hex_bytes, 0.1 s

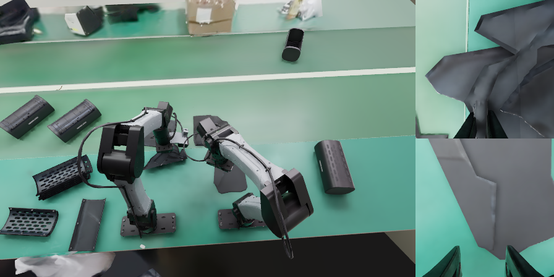R 47 757 344, 7 99 13, 91 -1 -42, 37. L -183 829 446, -1 100 0, 16 0 -99, 10. Camera 854, 0 85 52, 100 0 0

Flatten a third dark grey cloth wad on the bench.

8008008008008008009CC800800800800800800FFF
